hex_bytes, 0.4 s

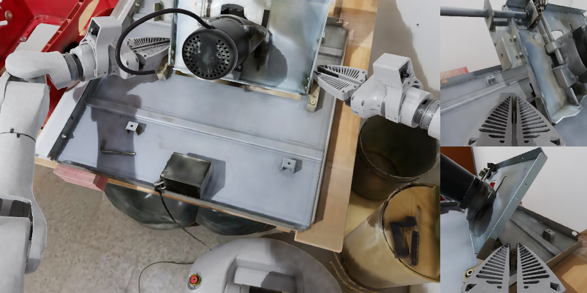R 175 650 496, -64 35 68, 73 1 68, 12. L -188 643 606, 69 43 58, 64 2 -77, 6. Camera 827, -8 90 44, 100 9 0

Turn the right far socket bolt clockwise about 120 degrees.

80180F8027F58117FCFFF800800800800800800FE8
